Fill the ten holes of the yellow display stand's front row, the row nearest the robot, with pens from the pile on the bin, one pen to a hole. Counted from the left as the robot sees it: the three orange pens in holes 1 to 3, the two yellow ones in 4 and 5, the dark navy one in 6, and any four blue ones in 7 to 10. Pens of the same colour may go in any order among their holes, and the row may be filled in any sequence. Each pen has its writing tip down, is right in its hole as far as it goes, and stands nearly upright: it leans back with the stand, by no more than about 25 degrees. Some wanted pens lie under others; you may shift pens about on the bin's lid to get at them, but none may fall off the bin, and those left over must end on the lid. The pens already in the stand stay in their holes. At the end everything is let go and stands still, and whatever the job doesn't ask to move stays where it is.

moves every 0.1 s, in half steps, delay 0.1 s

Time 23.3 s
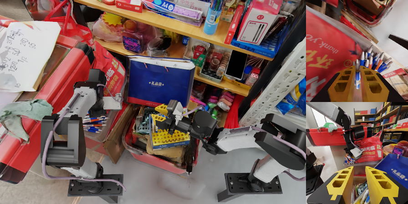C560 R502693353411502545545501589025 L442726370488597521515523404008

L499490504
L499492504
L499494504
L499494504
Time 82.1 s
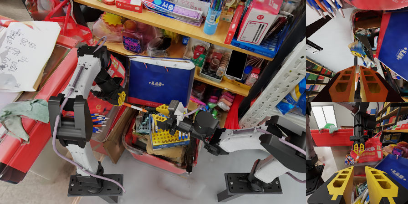C560 R502691352411502545545501589024 L470704366537591479546502589006

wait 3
R492498500500502500500
R485498499500504498500
R475496499500506498500
R468496503500508498500
R462502513500508498500
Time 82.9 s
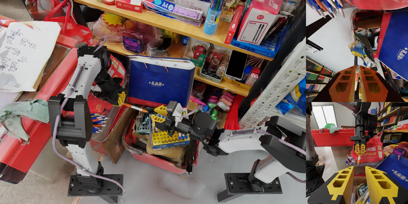C560 R500690351411502546546501589024 L470704366537591479546502589006

R460518521497508495500
R459530526496506493500
R461532525497504495500
R471526517497504495500
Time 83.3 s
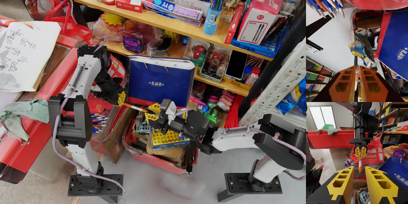C560 R495689353412501548548500588024 L470704366537591479546502589006

R482520510
R487512505
R489514505
R491516504
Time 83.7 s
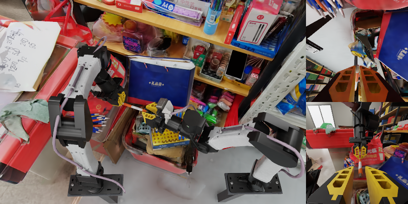C560 R493690354412502548548500588024 L470704366537591479546502589006

R491516504
R493514504
R495512503
R498506502
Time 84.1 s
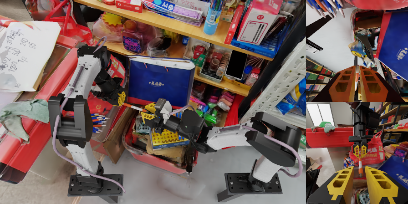C560 R492692354413503549549500587024 L470704366537591479546502589006

hold
hold
hold
R500500500500500500476
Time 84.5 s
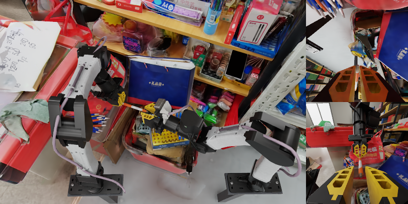C560 R492692354413504549549500587024 L470704366537591479546502589006

R500500500500500500476
R500500500500500500492
R500500498500498500492
R500500498500498500492
L500500502500498500516
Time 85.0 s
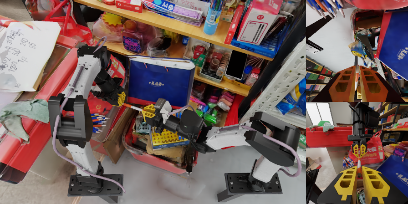C560 R492692355413504550550500587009 L469704365537591479546502589006

L500500502500498500516
L500500502500498500510
hold
hold
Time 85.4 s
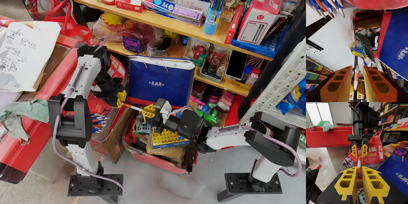C560 R492692355413504550550500587009 L469704365537591479546502589021

hold
hold
hold
R502500500 L496494501502502502500
R504498499500500498492 L492488502
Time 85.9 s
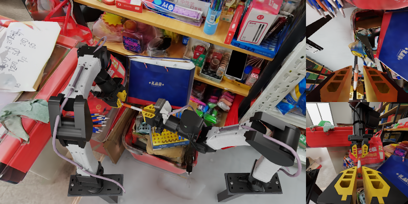C560 R492692355413504549549500587009 L469704365537591479546502589022

R515494486496496482492 L484488502513524501500
R529484475493492469492 L475488499525542503500
R543446464493484459492 L466502495543580507500
R549416462495476452492 L456512487558610510500
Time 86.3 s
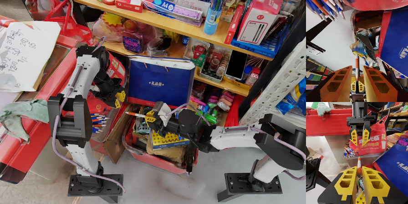C560 R496700351415528545547500588009 L468704365535591479554499584022

R543414464494466448492 L448520477563636515500
R539426471492460448492 L442522472562654519500
R530452477489452449492 L440526472557664524500
R523470483484448448492 L441528474550670530500
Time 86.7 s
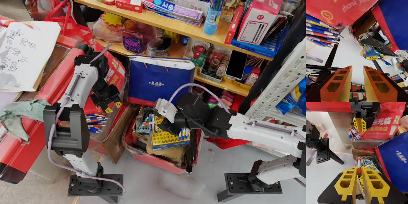C560 R505694344429565525532498595009 L461709362522597488591484537022

R511502495478442450492 L441528474542674534500
R508526506473438453492 L441526474535676539500
R505548515473438463492 L439526475528676543500
R502560520473440473492 L439524477521674547500
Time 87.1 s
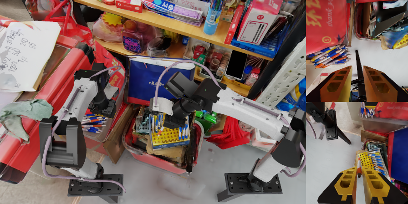C560 R511696343455589494508511599009 L453716358505600499591495458022

R502558516483452487492 L438526481513660548493
R499550515489462498492 L437526483507648548493
R500534510497476507492 L444522488501612541500
R500526510500486510492 L451516493499584531500
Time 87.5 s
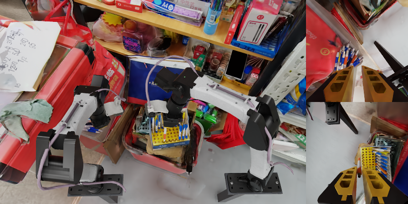C560 R511707345470592475490523597009 L446722354489599509538512408015

R503518505500492508492 L461506501501552522500
R510520498497494503492 L470500503501532514500
R507514496 L482494504502520510500
R507512496 L489492505504514507500
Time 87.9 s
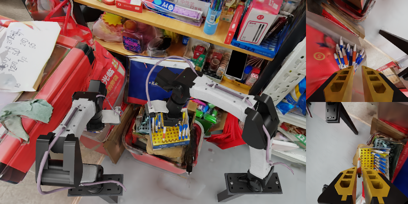C560 R511709347468591475486522597009 L441725353484598511513513402015

R507512496 L493492504504510507500
R507512496 L493492504503508505500
R505508497 L493492504505506505500
L493492504505506505500
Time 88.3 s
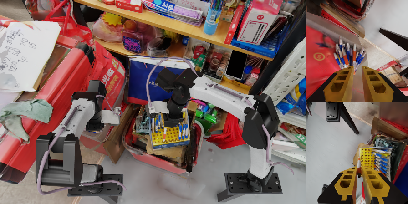C560 R511710346468591474485523596009 L440725353483598511510513401015

L494492501503504505500
L496494501
hold
hold
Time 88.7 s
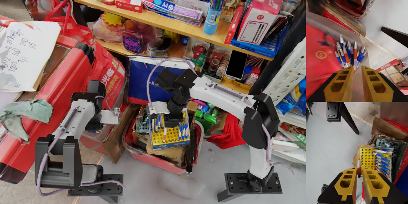C560 R512710346468591473484523596009 L439725353482597513508514401015

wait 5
R498496502 L486504511501496504500
R498498502500502502492 L472508521502492508500
R495500503 L450516534503488514500
R493502506498504502492 L435526541502486520500
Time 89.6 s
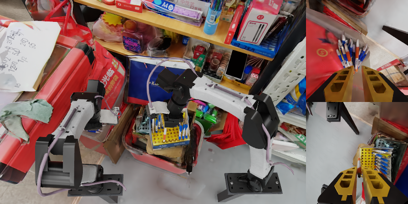C560 R511711347468591473484523596009 L437725355479597514510517402015

R492506508 L446526533500490516500
R492512510500502500492 L464524520499494513500
R490518512502502500492 L480516511497498507500
R491524514503502497492 L487514507
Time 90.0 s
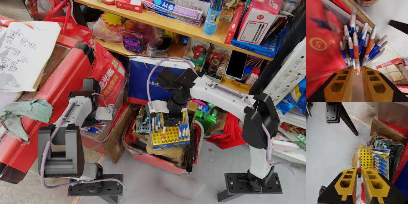C560 R510710348466590474484521596009 L430728360472595515514519403015

R496528511 L490514502
R500530508500502492492 L492512502
R501528506498502490492 L494510501
R503526505498502490492 L494510501
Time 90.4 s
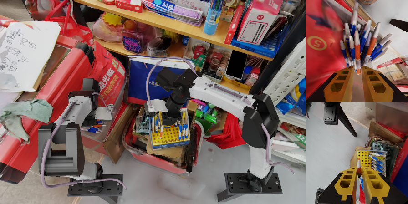C560 R509711349464590476484519597009 L429729360471594515513519403015

R503522503498502492492 L494510501
R501518504499502494492 L496508501
R501518504499502494492 L498504500
R501516504499502494492
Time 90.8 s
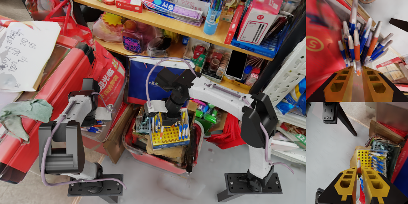C560 R509712349465591476484520597009 L429730360470595513514518403015

R501510504
hold
hold
R498496500
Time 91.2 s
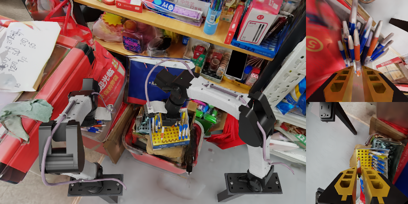C560 R510715350467591475485521597009 L429730360470595513514518403015

R498496500
R498496500
R498496500
R498496500
R498496500
R498496500
R498496500
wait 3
L496502501
L492504502500498502500
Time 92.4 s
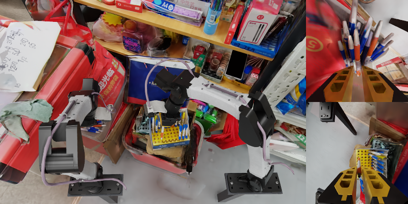C560 R509714350467591476485520597009 L428730360470595513514518403015

R500500500 L490506502500496502500
R500502500 L488506501499496504500
R502512498497500497492 L491508498
R502522498495500495492 L495508497496498501500
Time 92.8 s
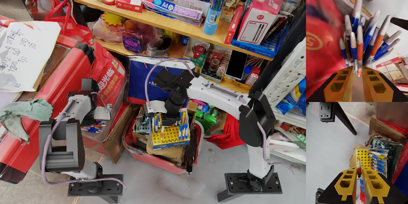C560 R509714350467591476485520597009 L427731361469594513515519403015

R502532498494500493492 L497512495
R503538497492500492492 L498516492492498500500
R503530497494500493492 L498516492492498500500
R502520498 L500516490492498500500
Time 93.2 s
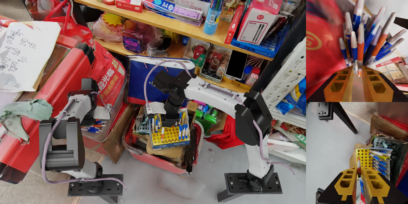C560 R509718350470592473486523596009 L426731361468594513515518403015

R502510498 L502514489494498499500
R504508499 L502514489494498499500
R504508499 L502508491
R502508498 L502506491
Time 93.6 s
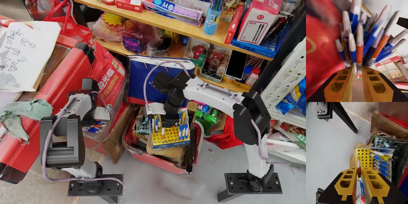C560 R510719350470592473486524596009 L426732361468594511515516403015

R502508498 L502506491
R504508499 L502506491
R504508499 L500506492
R502506500 L500506492
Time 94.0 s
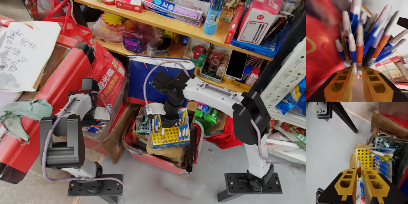C560 R510719350471592473486524596009 L426732361468594511515516403015

R502506498 L501506494
R502504498 L501504494
R502504500 L501502496
L502502498
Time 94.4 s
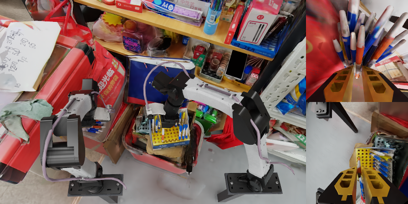C560 R510720350471592473486524596009 L426733360468594510516516403015

hold
R502502498
hold
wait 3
R500504500498500500507 L500502498500500500492
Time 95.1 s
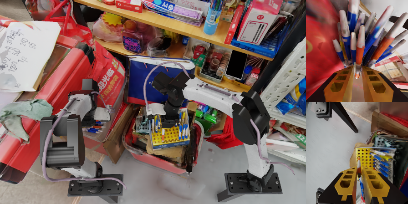C560 R510720349471592472486525596009 L426733360468594510516516403015

R500508500 L500502498500500500492
R498516498496498499500
R495522497494496499500 L502502498
R493526495494496499500
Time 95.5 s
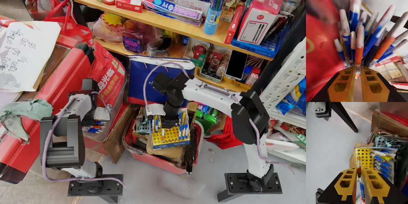C560 R510722349472592471487526596009 L426733361467594511516517403009

R491524498494496501500
R491516498497496503500 L502496500502500500500
R493510497497496503500 L500488502506500499500
R493502497497496505500 L501476506510500500500
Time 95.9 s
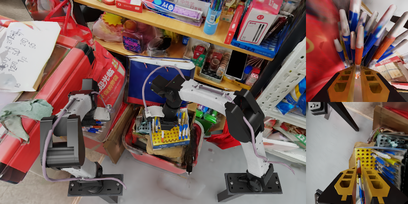C560 R509726349474591469487528595009 L426733361467594511516517403009

R493500497497496505500 L500464510516500498500
R493498497499496504500 L501458514518500500500
R493496497499496504500 L500452520522500499500
R493496497499496504515 L499458523520500500500
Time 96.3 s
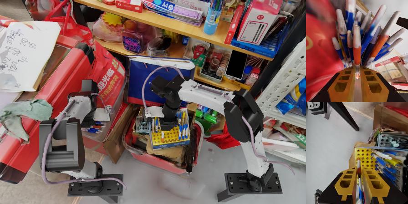C560 R509727349474591469487529595009 L426731360467594512516518403008

R493496497499496504515 L500466518516500500500
R494496499499496504509 L500472516512500499500
R496496499 L500470516512500499500
R496496501 L500470518512500499500
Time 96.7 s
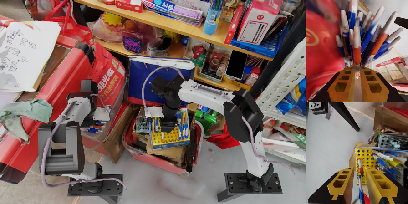C560 R509727349473591468486529594023 L426730360468594514516520403008

R496494501 L498470519513500501500
R497496503 L498472519513500501500
R497496503 L498478517508500500500
R498496502 L499484515506500501500
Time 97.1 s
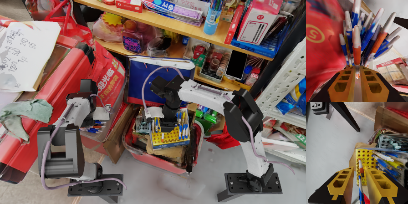C560 R509727349473590467485530594023 L426728360468593517516523404008

R498496502 L499488513
R498496502 L500494508
R498496502 L499496504
hold
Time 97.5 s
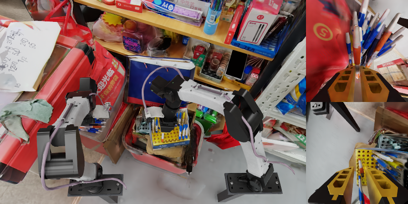C560 R509727349473590467485529594023 L426727362468593519516525404008

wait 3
R498488500502500502500
R498478502503500505500
R497464505508502508500 L504496501
R495448505511502512500 L510492500
R495442503516506517500 L522484499
R493438504519512522500 L534478496
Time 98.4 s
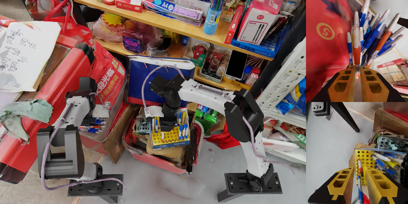C560 R508725350470590469484527595023 L426726362468593519516525404008

R498440498523526530500 L547472498503492495500
R503444493524538536500 L552468496504482491500
R506442488524548544500 L569462497509450477500
R507438486521552549500 L586460499511424465500
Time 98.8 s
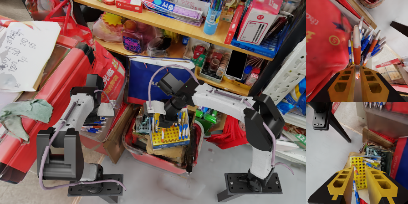C560 R504715353447584490491506599023 L434721360470594516520523405008

R508444482516552552500 L597464501510390453500
R511452483512552553500 L602474500504366444500
R511460485506550556500 L605484495493350442500
R512462489503548561500 L609484494485344442500
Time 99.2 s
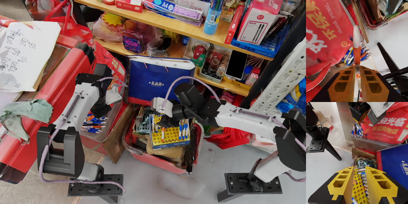C560 R502702353420558518514489598023 L447711361483598510566519428008

R512466491500544564500 L613484493476340446500
R515470495498540564500 L615482491464338449500
R516478496494532557500 L614480489451338456500
R515492501490526547500 L614478489442340460500
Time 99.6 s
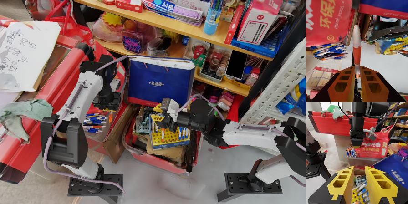C560 R500690352408516536535489593023 L461706361507600497600493495008

R513520503485520526500 L612478489433348468500
R513530501484516512500 L610476488426354472500
R513522501489512505500 L594482489430380479500
R512518499490508502500 L577488489435402484500
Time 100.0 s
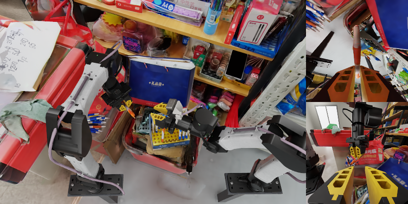C560 R501688352409500542542497591023 L476701360531594485575485565008

R512520497492508500500 L553496490451436491500
R512520497494506499500 L535504490464460494500
R512520497494506499500 L523510491477478497500
R510516498494504499500 L517512492484488500500
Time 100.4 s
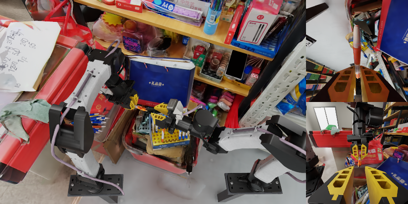C560 R501689352410500544544499590023 L483698359543588480548496587008

R506508499 L513514493485494499500
L511514493488498501500
L509514494490500500500
L505508495
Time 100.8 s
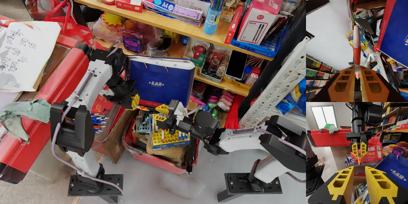C560 R502691352411502546546501589023 L484699359544587478545500589008

L502504498
hold
hold
hold
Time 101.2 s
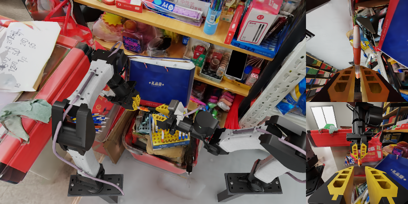C560 R502691352411502546546501589023 L485700358544587476545502589008

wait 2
R489502505502500502500
R480508511
R466520520503502503500
R454516531506504507500
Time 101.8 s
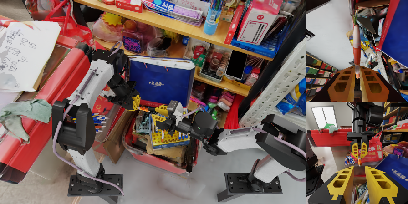C560 R501693352411501545545501589023 L485700358544587476545502589008

R452504533506504509500
R460500532506504509500
R474490522504504507500
R483488516503502505500
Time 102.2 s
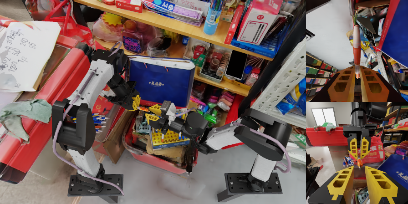C560 R496697356411498546546501589023 L485700358544587476545502589008

R488484511
R488484511
R490484510
R490482510
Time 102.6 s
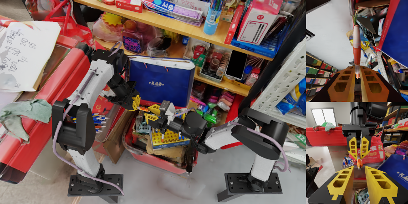C560 R495697356411497546546501589023 L485700358544587476545502589008

R492488508
R495494505
R499498504
hold
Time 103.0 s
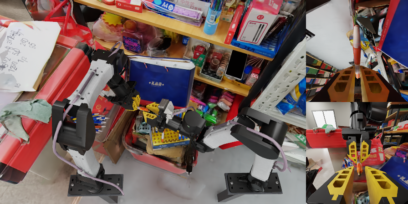C560 R494695357412495546546501589023 L485700358544587476545502589008

hold
R500500502500502500477
R500500502500502500477
R500500500500500500490
